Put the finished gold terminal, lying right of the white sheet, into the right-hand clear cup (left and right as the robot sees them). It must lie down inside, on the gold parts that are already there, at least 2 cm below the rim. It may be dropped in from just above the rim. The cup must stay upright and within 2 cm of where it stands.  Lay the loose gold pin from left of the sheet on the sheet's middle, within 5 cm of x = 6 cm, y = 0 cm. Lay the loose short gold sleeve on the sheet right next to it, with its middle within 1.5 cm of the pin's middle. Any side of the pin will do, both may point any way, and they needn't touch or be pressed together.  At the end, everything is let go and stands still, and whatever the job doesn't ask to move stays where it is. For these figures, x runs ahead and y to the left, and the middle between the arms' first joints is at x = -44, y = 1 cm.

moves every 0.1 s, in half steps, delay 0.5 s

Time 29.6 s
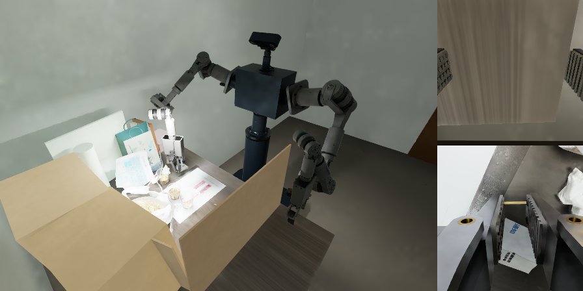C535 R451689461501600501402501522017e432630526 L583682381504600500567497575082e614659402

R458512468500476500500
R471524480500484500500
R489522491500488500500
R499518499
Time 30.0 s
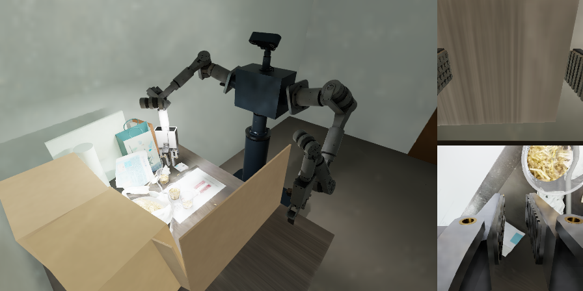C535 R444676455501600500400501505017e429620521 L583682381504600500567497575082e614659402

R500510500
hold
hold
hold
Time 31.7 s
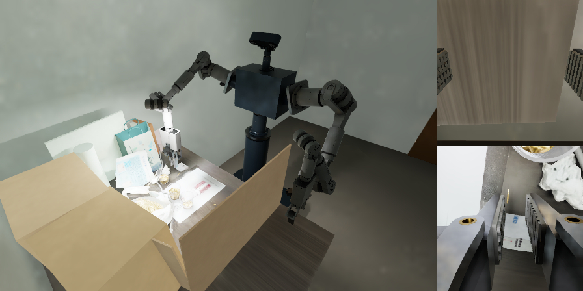C535 R448682460500600499416500554017e432629525 L583682381504600500567497575082e614659402

hold
hold
hold
R501502501
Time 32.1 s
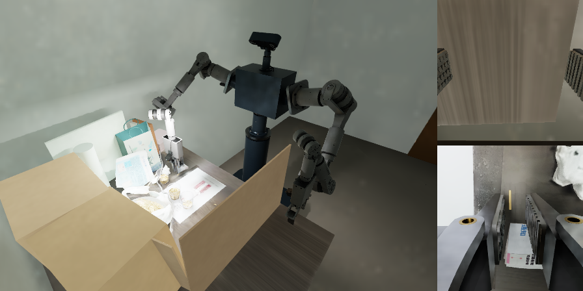C535 R450693461500600499419501559017e434635528 L583682381504600500567497575082e614659402

R503504500
R501504499
R501504499
R501504499
R501504499
R500504500
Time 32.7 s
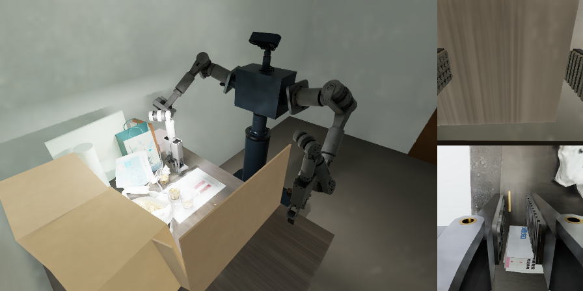C535 R450694461501600500419501559017e434636528 L583682381504600500567497575082e614659402

R500504500
R503506500
R503506500
R500504500
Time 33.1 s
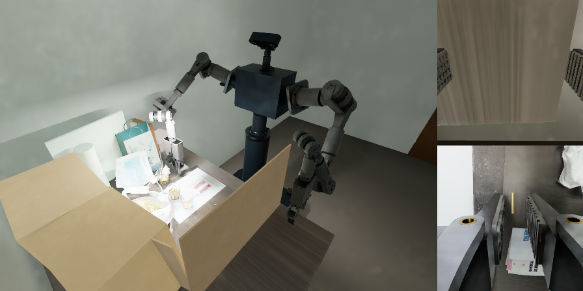C535 R450695461500600499419501559017e435636528 L583682381504600500567497575082e614659402

R500504500
hold
R500504500
R500504500
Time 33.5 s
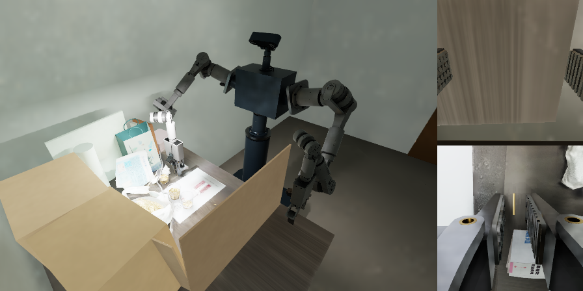C535 R451696461500600499419501559017e435637528 L583682381504600500567497575082e614659402

hold
R500504500
R500506500
R500504500
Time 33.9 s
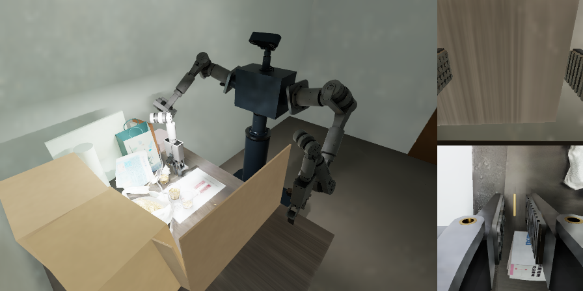C535 R451697461500600499419501559017e435637528 L583682381504600500567497575082e614659402

R500500500
hold
R500498500
hold
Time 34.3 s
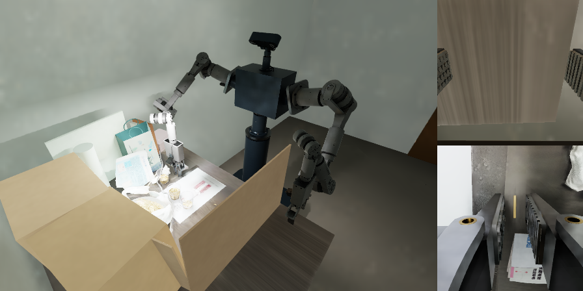C535 R451697461500600499419501559017e435637528 L583682381504600500567497575082e614659402

hold
hold
R500502500
R499502501500500500490
hold
R500500500500500500489
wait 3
R504500499500506500500
R511500498500512500500
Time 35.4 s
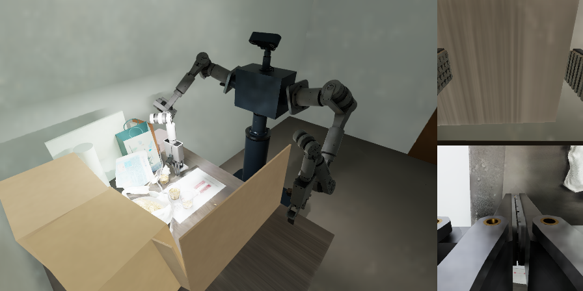C535 R450697461500600499419501559000e435637528 L583682381504600500567497575082e614659402

R519498497500526500500
R524498494500538500500
R523500496500526500500
R516500497500514500500
R507500499500508500500
hold
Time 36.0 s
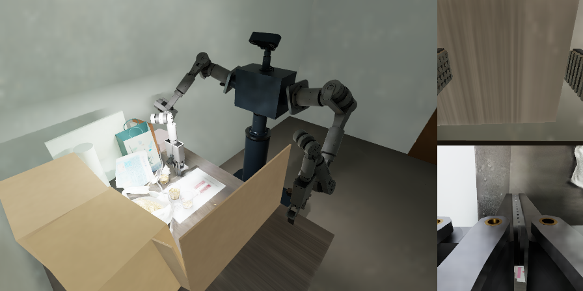C535 R452697460500600499424501565000e437638528 L583682381504600500567497575082e614659402

hold
hold
R500500500500500500530
R500500500500500500530
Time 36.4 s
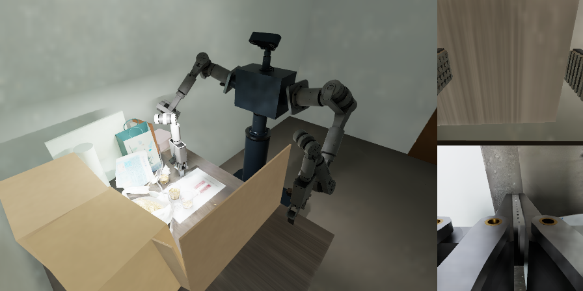C535 R456697459500600499436501577000e440640526 L583682381504600500567497575082e614659402

R500500500500500500526
R500500500500500500508
hold
hold
hold
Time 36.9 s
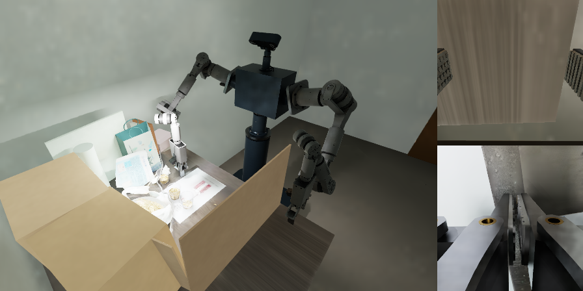C535 R456697459500600499437501577012e441640526 L583682381504600500567497575082e614659402

R500488500500494500500
R500476500500486500500
R499476499500462500500
R499480499500440500500
R499482499499434501500
R497486500499434501500
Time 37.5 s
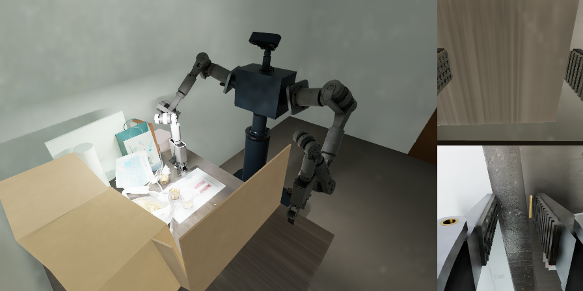C535 R456697460500600499436501577029e440639526 L583682381504600500567497575082e614659402

R497486500500434500500
R497486500500434500500
R496486498500436500500
R496486501500436500500
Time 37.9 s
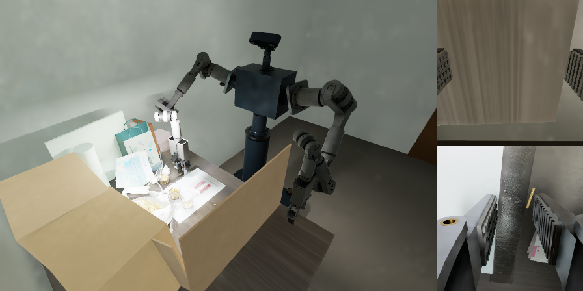C535 R457693460501600500414501551029e437636525 L583682381504600500567497575082e614659402

R496496501499434501500
R496504501499434501500
R497514503501442501500
R497522500501448501500
